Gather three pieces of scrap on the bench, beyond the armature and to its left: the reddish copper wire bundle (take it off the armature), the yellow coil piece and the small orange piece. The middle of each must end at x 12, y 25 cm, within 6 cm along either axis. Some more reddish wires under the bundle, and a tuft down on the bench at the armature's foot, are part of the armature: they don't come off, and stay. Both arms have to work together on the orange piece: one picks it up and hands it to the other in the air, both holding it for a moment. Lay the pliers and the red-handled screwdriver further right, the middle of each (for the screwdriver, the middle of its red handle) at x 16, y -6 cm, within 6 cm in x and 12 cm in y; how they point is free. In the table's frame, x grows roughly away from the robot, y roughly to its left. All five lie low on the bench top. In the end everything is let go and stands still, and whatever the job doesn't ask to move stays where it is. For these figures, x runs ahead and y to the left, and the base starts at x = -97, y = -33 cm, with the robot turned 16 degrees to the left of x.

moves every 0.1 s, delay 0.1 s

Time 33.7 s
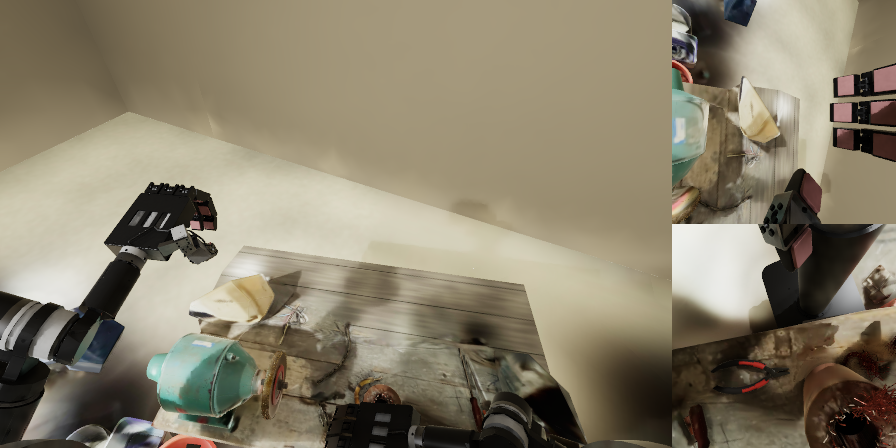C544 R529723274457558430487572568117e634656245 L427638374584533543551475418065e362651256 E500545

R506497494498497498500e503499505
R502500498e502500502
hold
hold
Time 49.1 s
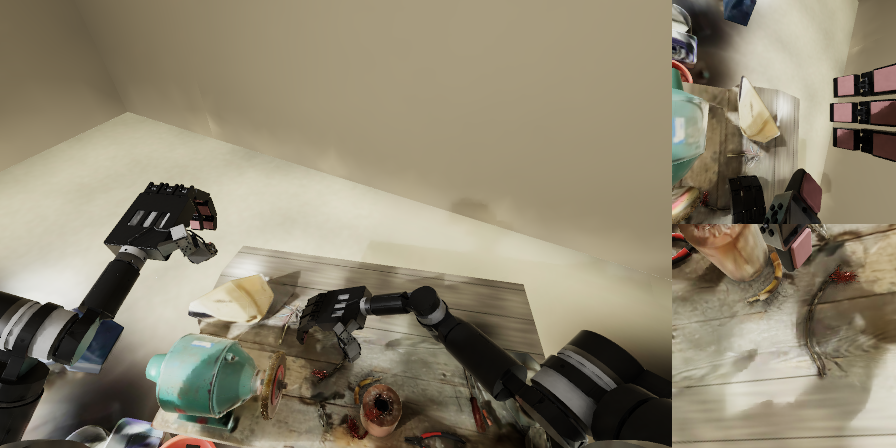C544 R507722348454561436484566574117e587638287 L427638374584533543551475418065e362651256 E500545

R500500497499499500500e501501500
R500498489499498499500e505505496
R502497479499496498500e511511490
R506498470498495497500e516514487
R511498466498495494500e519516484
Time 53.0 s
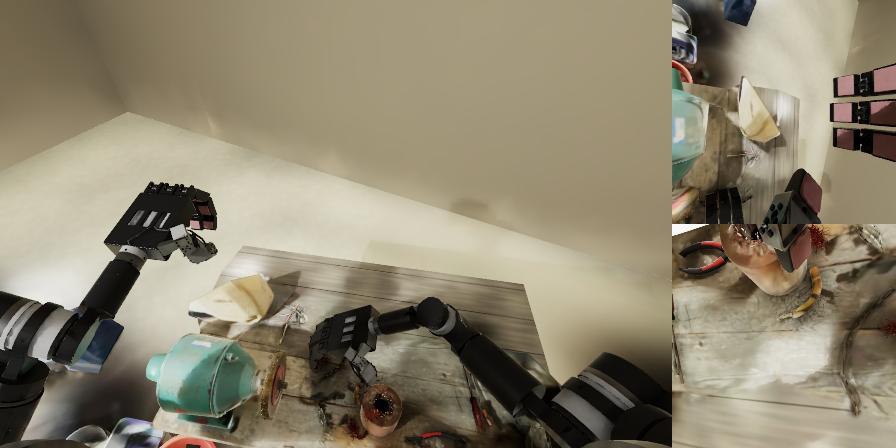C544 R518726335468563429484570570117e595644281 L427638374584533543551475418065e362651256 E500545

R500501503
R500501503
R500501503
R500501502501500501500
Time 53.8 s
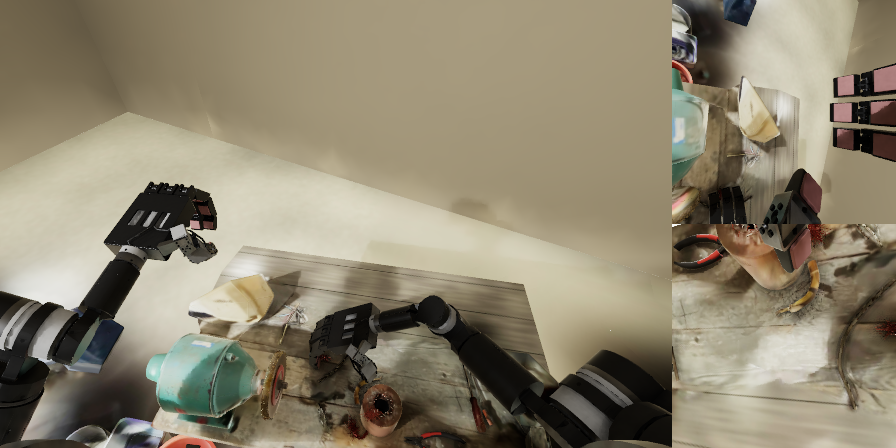C544 R518727337467563430483569570117e594643282 L427638374584533543551475418065e362651256 E500545

R500501502
R500501503
R500501503500500501500
R500501502
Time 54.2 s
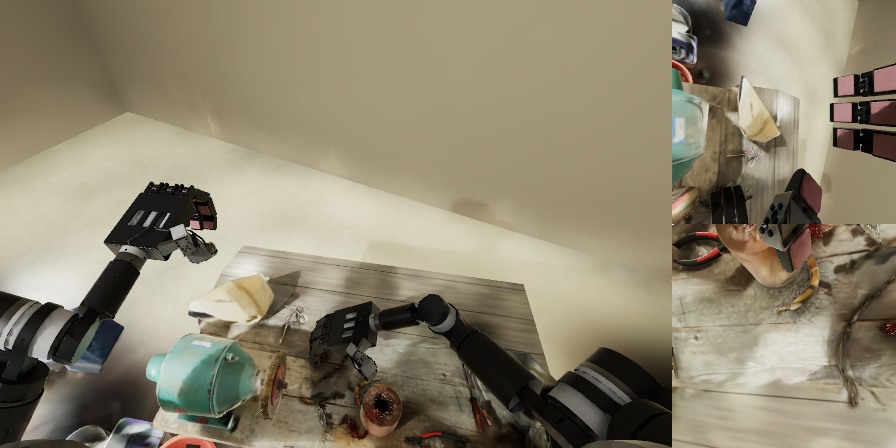C544 R518727338467563430482569571117e593643283 L427638374584533543551475418065e362651256 E500545

hold
hold
hold
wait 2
R500494500
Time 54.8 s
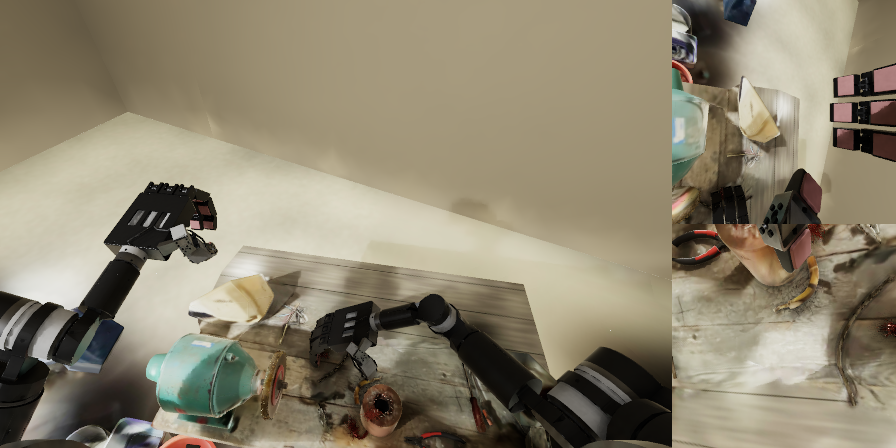C544 R518727338466563430482569570117e593643283 L427638374584533543551475418065e362651256 E500545

R500488500
R501490501
R499495495500505500500
R496497489500510499500
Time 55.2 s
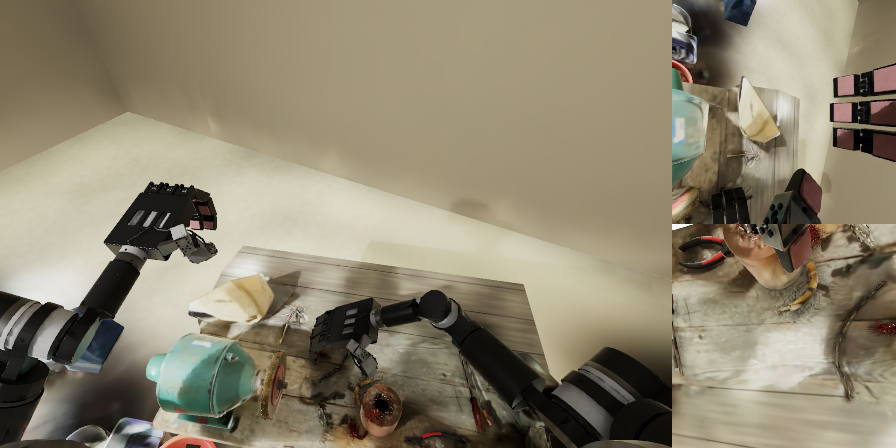C544 R517723337463562431485569571117e596644281 L426638374584533543551475418065e362651256 E500545

R497499487500510499500
R497500488500509499500
R496500488500509499500
R495500487500509499500
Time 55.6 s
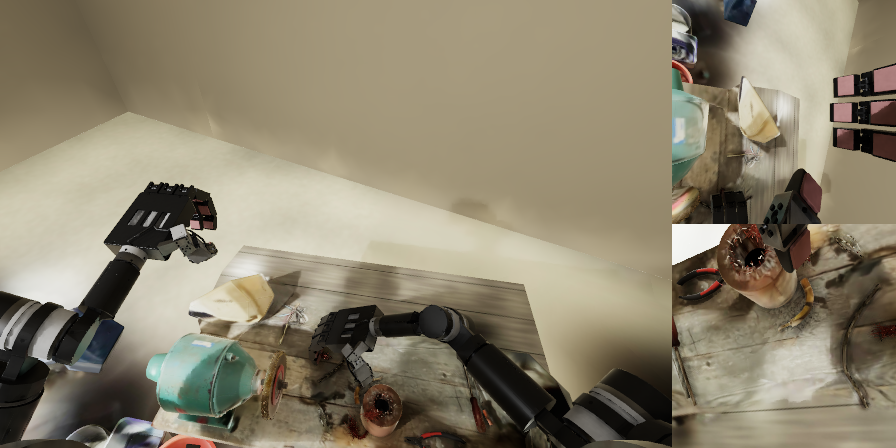C544 R515722332454563437497570572117e599649274 L427638374584533543551475418065e362651256 E500545

R497500490500507499500
R497500491501507499500
R495500489500509499500
R494500488500509499500
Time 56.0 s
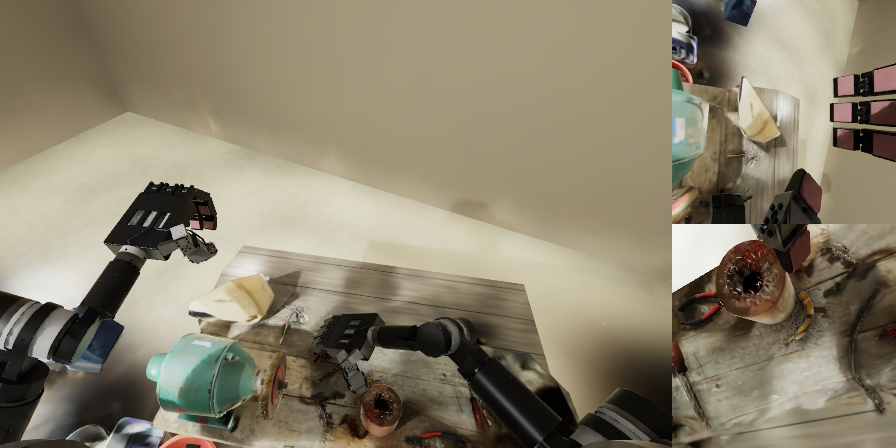C544 R514722327447563444508570571117e599652268 L427638374584533543551475418065e362651256 E500545

R496500492500506500500
R495499492500507500500
R493499489500510499500
R492499488499510499500
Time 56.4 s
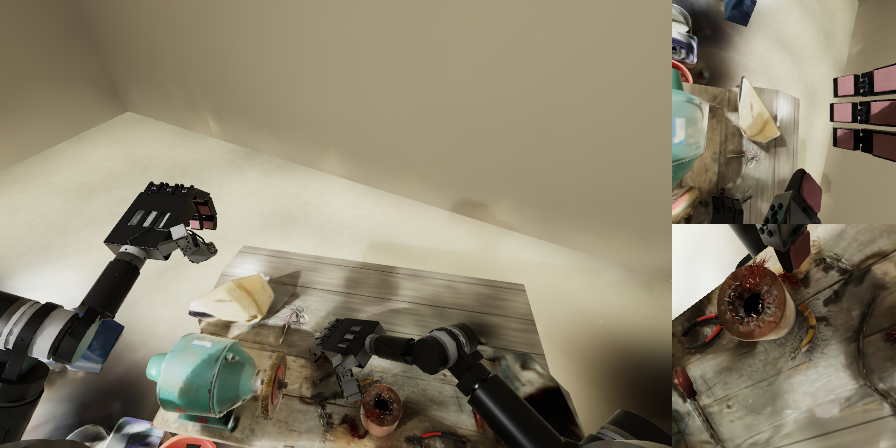C544 R511721323440564452518570569117e597653261 L427638374584533543551475418065e362651256 E500545

R495500493499506500500
R494500493500506500500
R492499491500510499500
R491499489499510499500
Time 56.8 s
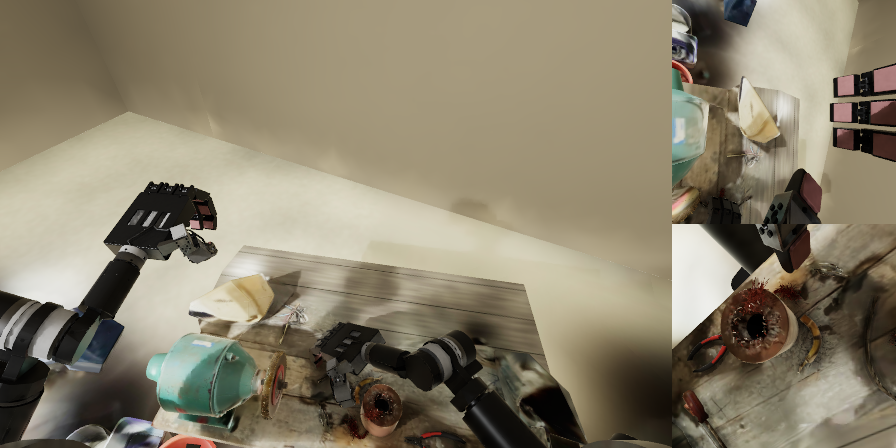C544 R508721320435564459528570566117e591654253 L427638374584533543551475418065e362651256 E500545

R490499489499511500500
R489499490499512500500
R490499491499510499500
R495504495500504500500
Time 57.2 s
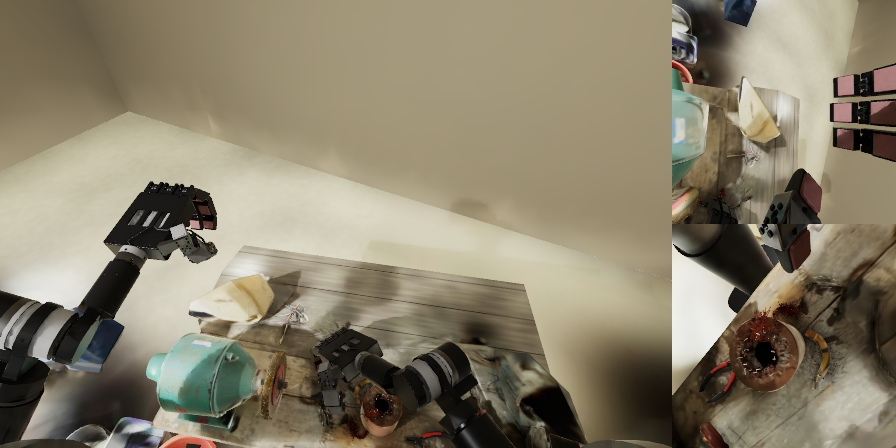C544 R504721316429564470539571559117e584653245 L427638374584533543551475418065e362651256 E500545

R499509499e507503506
R501511500e509503509
R501511501
R498506505
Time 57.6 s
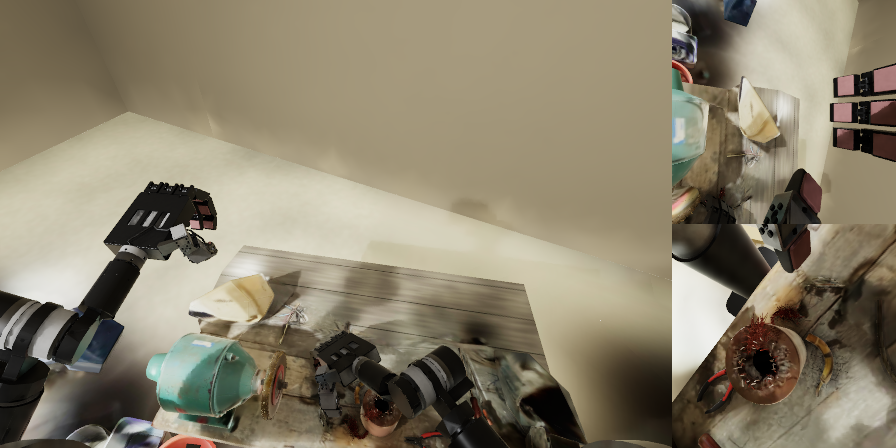C544 R504725316429564471539571559117e584653246 L427638374584533543551475418065e362651257 E500545

R496502510
R495500513
R496500513
R497500510e502498517
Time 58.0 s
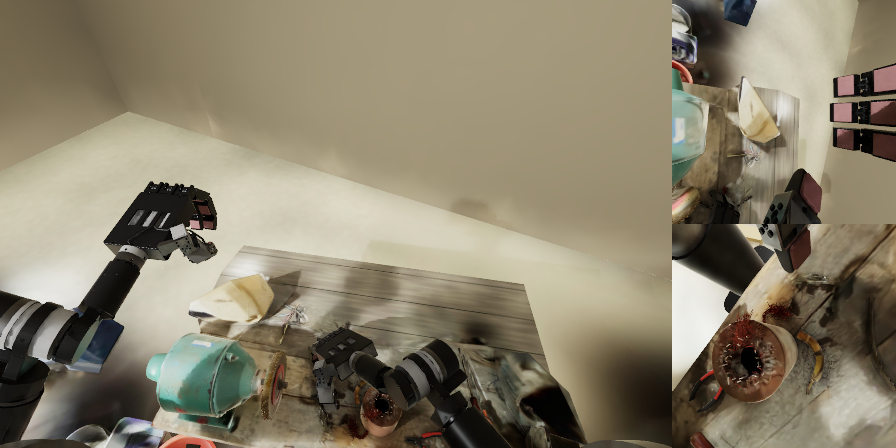C544 R502725321429564470539571559117e583652251 L427638374584533543551475418065e362651256 E500545

R496500510e502498518
R497500513
R495500513
R495500513
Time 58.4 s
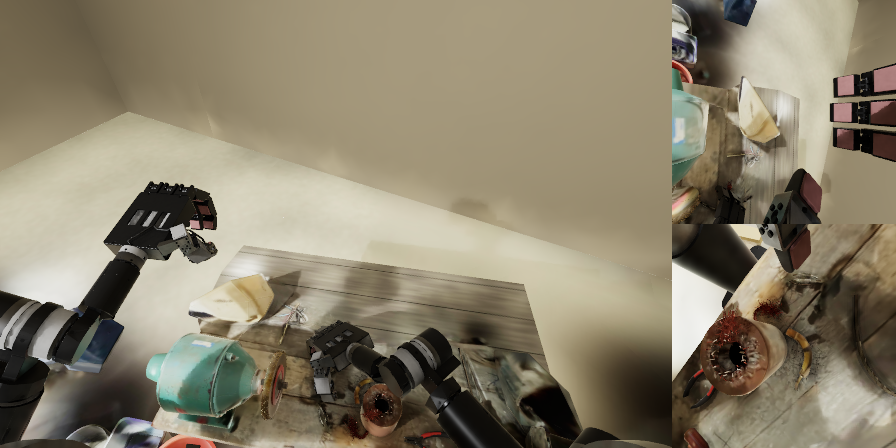C544 R500725326429564470539571559117e582650257 L427638374584533543551475418065e362651256 E500545

R496500510
R496500510
R496500512
R496500513e499494519
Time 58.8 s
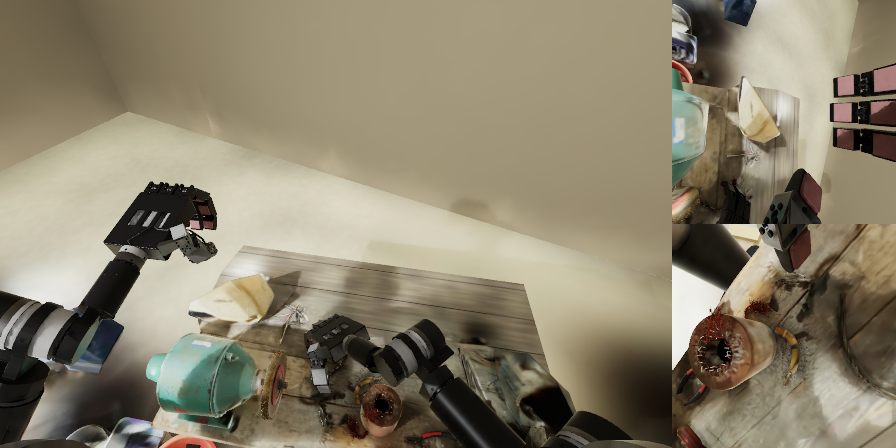C544 R498725330429564470539571559117e580648262 L427638374584533543551475418065e362651256 E500545

R495500513e499493520
R497500511
R496500510
R496500512
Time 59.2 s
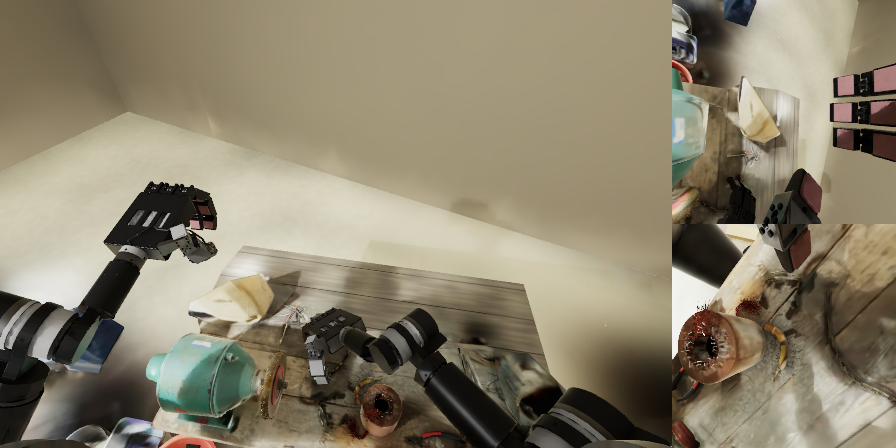C544 R496725335429564470539571559117e579645269 L427638374584533543551475418065e362651256 E500545

R496500513
R495500513
R496500510
R500499500
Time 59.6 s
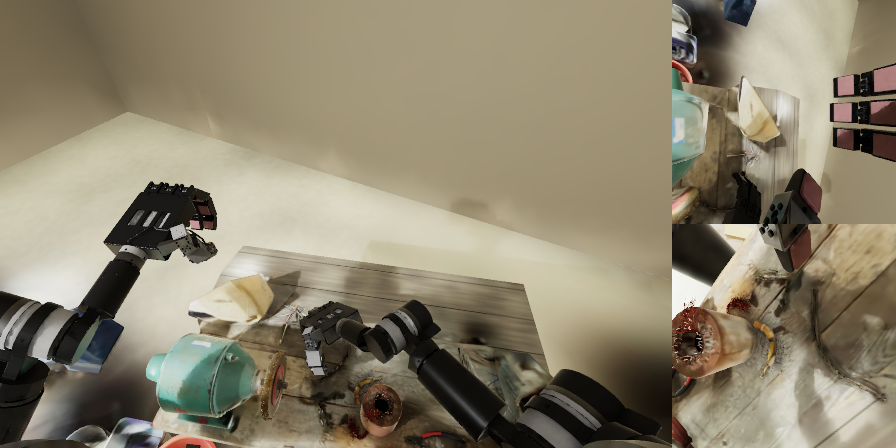C544 R494725341429564470539571559117e577642273 L427638374584533543551475418065e362651256 E500545

R502498493
R502494495e508504501
R501489499e507502505
R501487502
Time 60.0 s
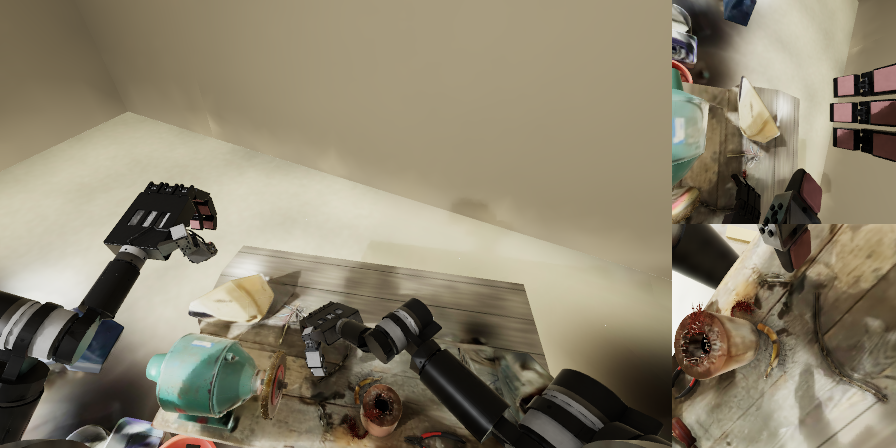C544 R495722339429564470539571559117e579643273 L427638374584533543551475418065e362651256 E500545

R500487501
R500487500
R500491500
R500493500
